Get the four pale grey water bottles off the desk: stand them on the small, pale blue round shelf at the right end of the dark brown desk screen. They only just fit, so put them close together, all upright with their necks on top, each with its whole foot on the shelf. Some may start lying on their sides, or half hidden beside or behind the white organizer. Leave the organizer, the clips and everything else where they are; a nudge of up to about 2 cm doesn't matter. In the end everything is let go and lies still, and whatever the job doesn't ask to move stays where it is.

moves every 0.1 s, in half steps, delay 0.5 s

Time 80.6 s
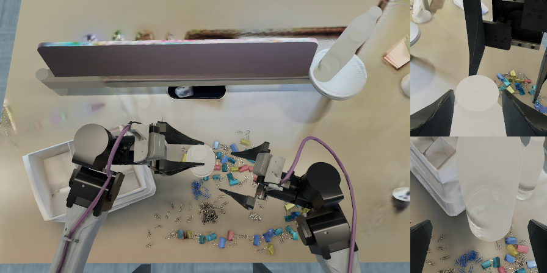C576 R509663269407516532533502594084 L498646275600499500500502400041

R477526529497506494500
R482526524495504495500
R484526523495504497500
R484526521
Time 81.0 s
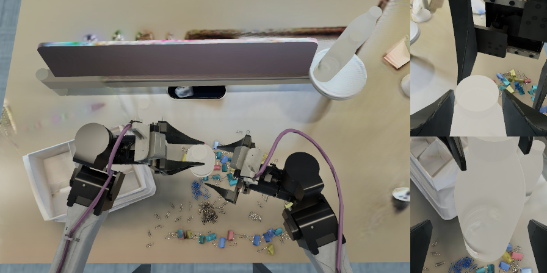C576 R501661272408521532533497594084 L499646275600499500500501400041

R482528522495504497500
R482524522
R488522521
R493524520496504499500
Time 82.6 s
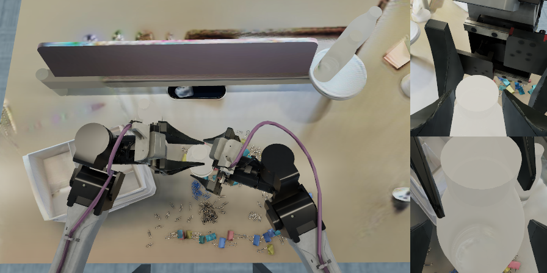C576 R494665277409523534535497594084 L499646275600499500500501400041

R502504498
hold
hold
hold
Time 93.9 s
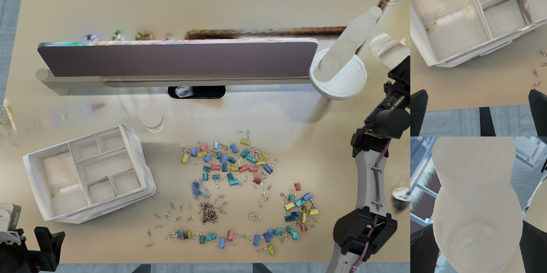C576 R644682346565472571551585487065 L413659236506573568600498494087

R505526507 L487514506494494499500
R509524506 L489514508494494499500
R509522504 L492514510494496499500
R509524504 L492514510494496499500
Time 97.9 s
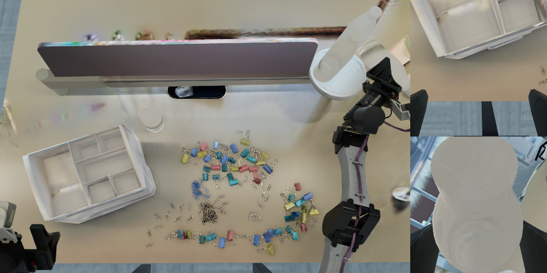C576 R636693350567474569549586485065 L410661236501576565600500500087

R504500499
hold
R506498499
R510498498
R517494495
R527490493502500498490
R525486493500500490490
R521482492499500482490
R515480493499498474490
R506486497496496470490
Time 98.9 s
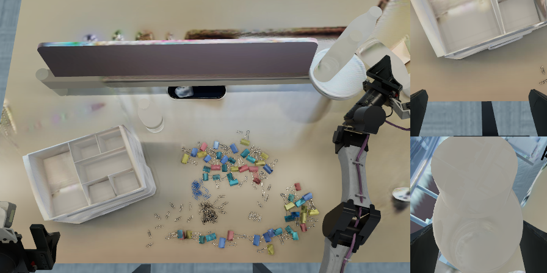C576 R635690351566472570550586487065 L410661236501576565600500500087

R502494502492496469490
R501504504490496469490
R501508504490496469490
R503508504492498467490
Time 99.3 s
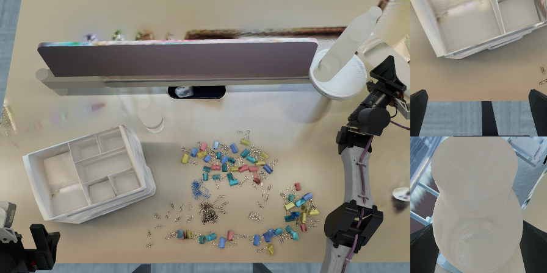C576 R637688350563469571554583488065 L410661236501576565600500500087

R505514505490498467490
R505520505490498467490
R503532507490498467490
R504546511488498468490
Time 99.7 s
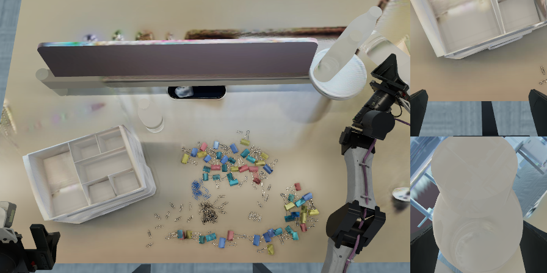C576 R636683349555460573566574491065 L410661236501576565600500500087

R504552511486500468490
R505564515484500468490
R508578519482500469490
R508580519482500469490
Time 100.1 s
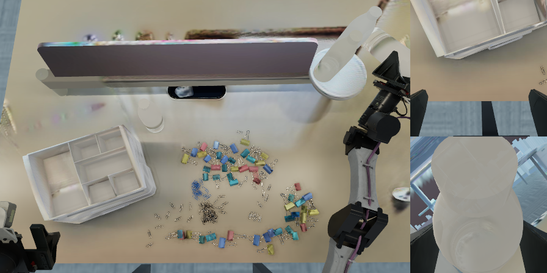C576 R635677348547452574576564493065 L410661236501576565600500500087

R508584519483502473490
R508586521483504477490
R506590523485504486490
R505594526487506494490
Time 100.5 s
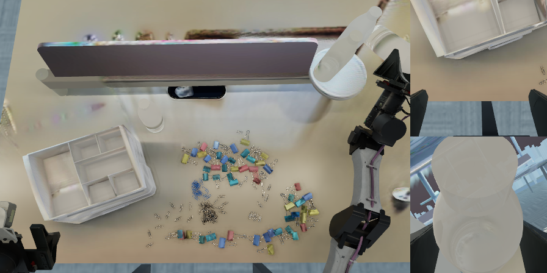C576 R633671348534444575587548497065 L410661236501576565600500500087

R505596528487506498490
R503596528486508501490
R509596527486508503490
R503596528485506505490
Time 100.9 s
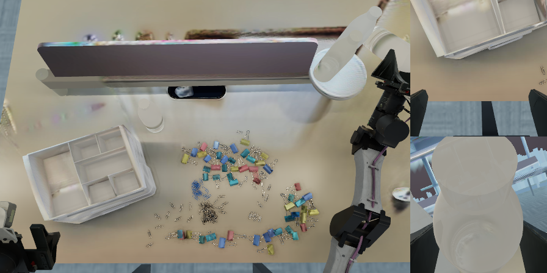C576 R631670348524441577594535498065 L410661236501576565600500500087

R498596531485506505490
R499596527485500505490
R500596522485494505490
R508598519485494505490
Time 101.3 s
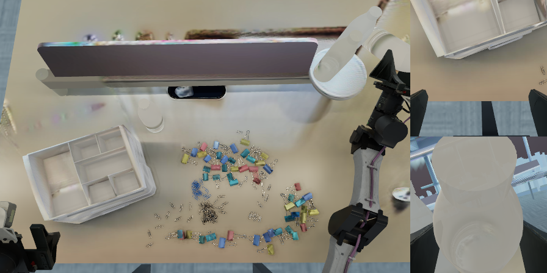C576 R630671348521439577595532499065 L410661236501576565600500500087

R510598519483492505490
R508590519485494507490
R507574517487496506490
R507566515489498506490
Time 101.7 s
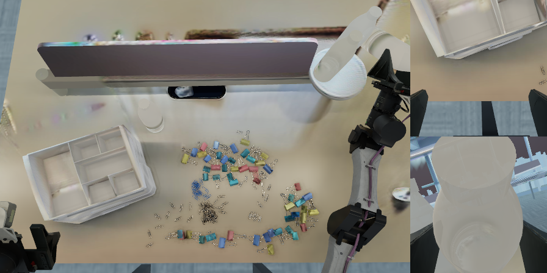C576 R629671349521439577595531499065 L410661236501576565600500500087

R507566515489498506490
R507566515489498508490
R505564515489498506490
R505562515491500506490
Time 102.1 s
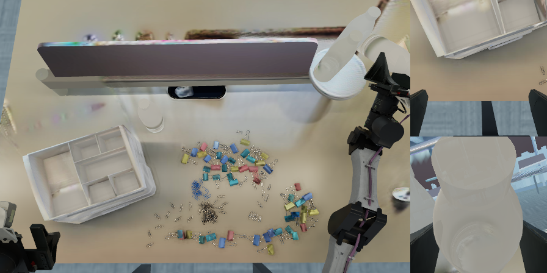C576 R628675349518441579595530501065 L410661236501576565600500500087

R505556513491500504490
R506546511493502503490
R505526505
R504504501
R504498499
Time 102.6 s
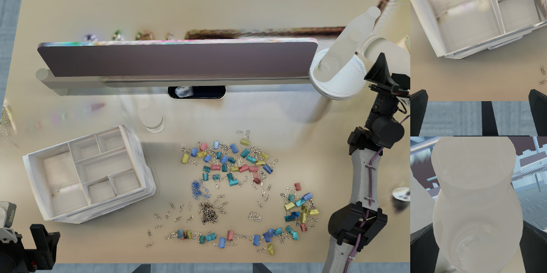C576 R628677349517442579595531502065 L410661236501576565600500500087

R504498499
hold
hold
R506496499
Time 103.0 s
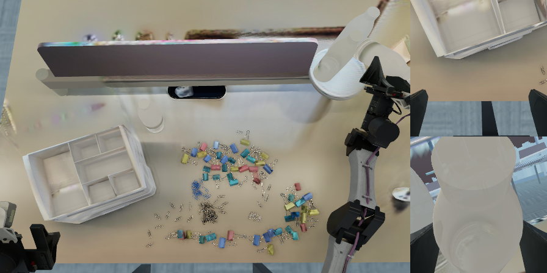C576 R629683351518445581594533502065 L410661236501576565600500500087

R510494498
R518488497500502502490
R524484496
R528484497501504514490
R531488494504506522490
R535492493506510531490
R533494494507512535490
R531494494505512540490
R530492496503512540490
R526490497503514538490
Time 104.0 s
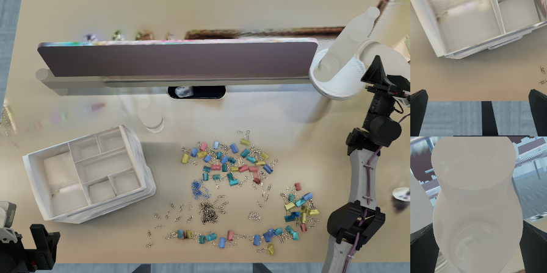C576 R630683351520447582593536501065 L410661236501576565600500500087

R522488496503514538490
R516488497503512538490
R509478496505510540490
R497454494513508538490
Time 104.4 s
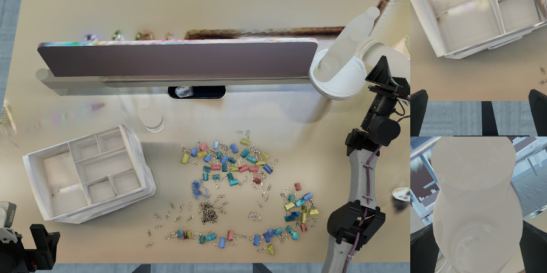C576 R634685351532450580585552498065 L410661236501576565600500500087

R488422490523506538490
R486400488529506533490
R486396488530504529490
R478386492530502519490
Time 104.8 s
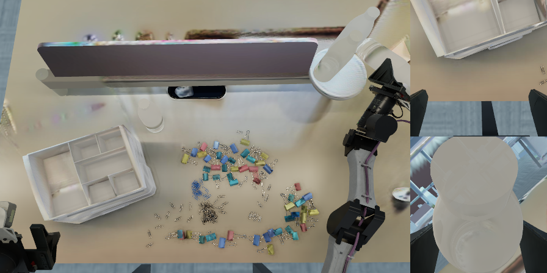C576 R641695351550463579572568486065 L410661236501576565600500500087

R473376495530500511490
R469372498531498504490
R465372500533496500490
R462384503531492500490
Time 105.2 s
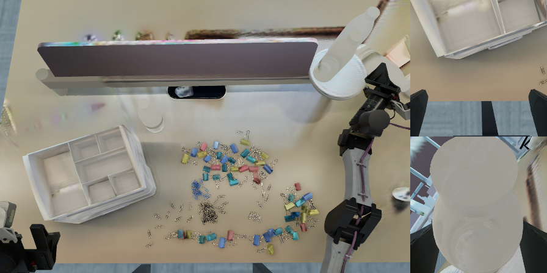C576 R642704352560476576558579479065 L410661236501576565600500500087

R459414510525486503490
R464452513516480509490
R478470512515476514490
R486476511513474516490
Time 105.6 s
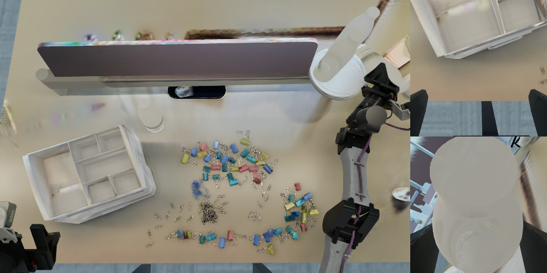C576 R641703352566481573550583477065 L410661236501576565600500500087

R486476513511470516490
R482476513512466518490
R478478514512464518490
R476480513512464520490
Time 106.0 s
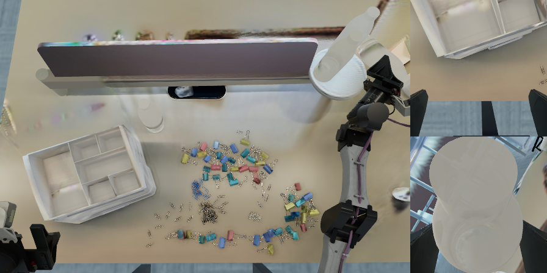C576 R637695353564477574549586484065 L410661236501576565600500500087

R474482511510462522490
R473482509510464522490
R471482509508464523490
R469480508508468519490
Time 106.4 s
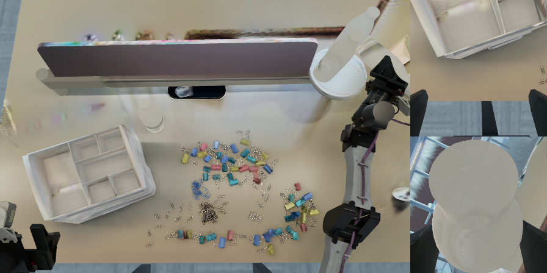C576 R639697354560483578541591488065 L410661236501576565600500500087

R467474508506470513490
R465470509507476507490
R463466509507478503490
R463464509508482500490
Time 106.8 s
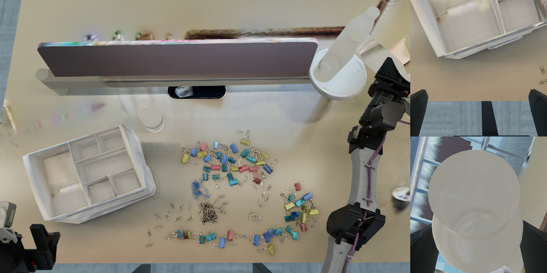C576 R641700354554489584531595493065 L410661236501576565600500500087

R463462509508482499490
R463464509508482499490
R465466509508484499490
R474474505508490499490
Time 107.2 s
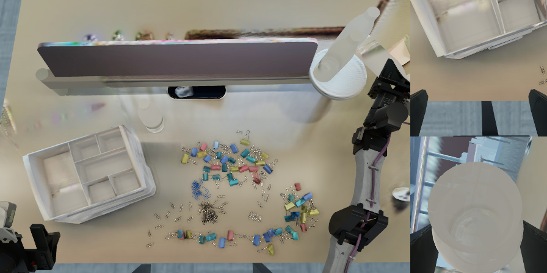C576 R642701354550492586523597495065 L410661236501576565600500500087

R488486502
R504494497
R507494497
R507498497
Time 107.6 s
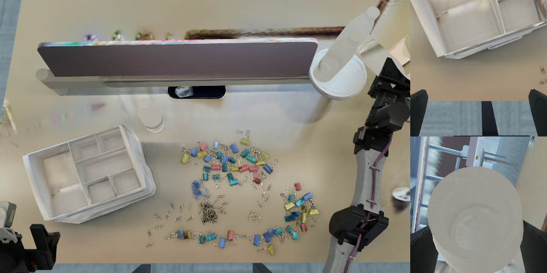C576 R639699355545492589524597497065 L410661236501576565600500500087

R510504498
R510504498
R510504498
R508504499
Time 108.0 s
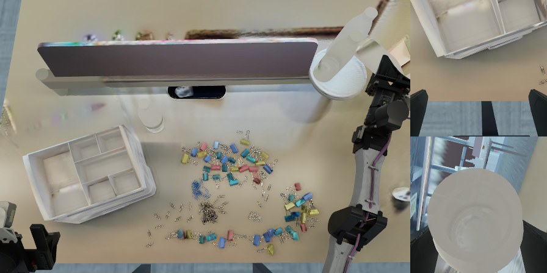C576 R636697356541490591524597500065 L410661236501576565600500500087

R508504499
R508504499
R506502499
R506504499
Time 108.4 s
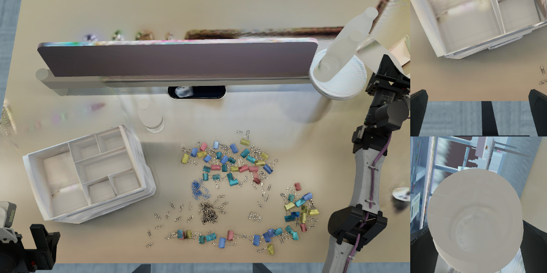C576 R636697356541489590524597501065 L410661236501576565600500500087

R506502497498500500490
R505504495
R501504494498496500490
R497496493498494500490
R496484491497492496490
R496480489495490495490
R496480489497488493490
R495480487497486493490
R495480487497486493490
R494478489494488491490
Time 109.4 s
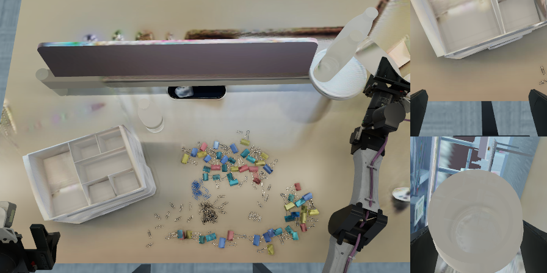C576 R636700356542489590520598502065 L410661236501576565600500500087

R494478489494490491490
R496478491496492491490
R496478491496492491490
R496476491496492491490
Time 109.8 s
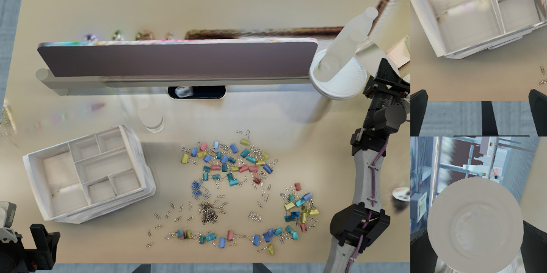C576 R636700355539489591519598503065 L410661236501576565600500500087

R497478493496494491490
R497478493496494491490
R497480494499496492490
R497480496
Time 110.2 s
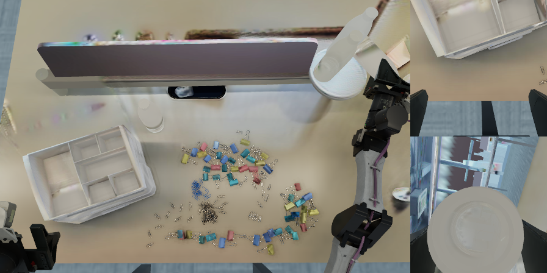C576 R636700355537490592519598503065 L410661236501576565600500500087

R498484498
R498486500
R498486500
R498488500
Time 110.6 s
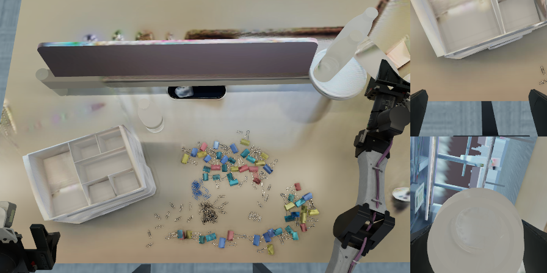C576 R636700354535490593521598502065 L410661236501576565600500500087

R498488500
R498488500
R498488500
R498488500
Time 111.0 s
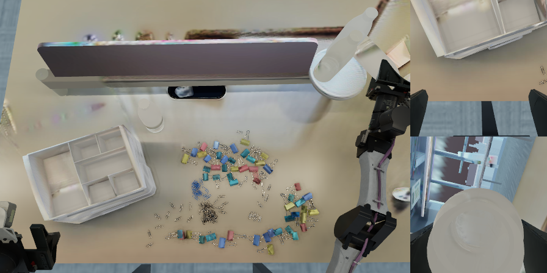C576 R636699354534491594523597501065 L410661236501576565600500500087

R498488500
R498488500
R498488500
R498488500
R500488500
R500490500
R500490498
R500490498
R502492500
R502492500
R500492500
